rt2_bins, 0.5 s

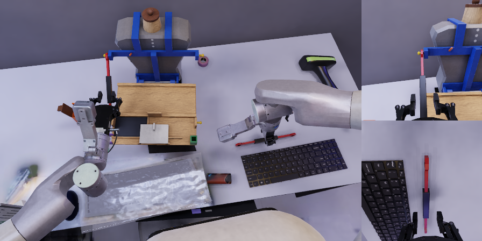R 332 -309 62, -1 -26 -97, 100 -3 0, 35. L 516 165 195, 97 -20 -16, -21 -98 0, 32. Camera 124 29 848, 38 -9 -92, -22 -98 0

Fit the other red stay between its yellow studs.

0 127 120 105 128 128 128 125 128 128 128 128 128 128 135
